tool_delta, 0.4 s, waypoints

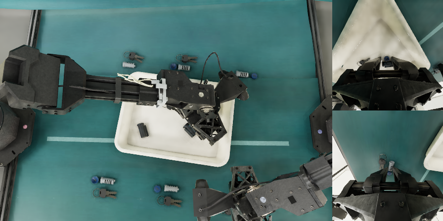R 166 777 5, 2 100 1, -3 -1 100, 15. L 66 783 200, -2 100 0, 63 1 -78, 33. Camera 797, -2 96 29, 100 2 0

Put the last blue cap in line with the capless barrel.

R501500500500500500515 L498501504500500499493
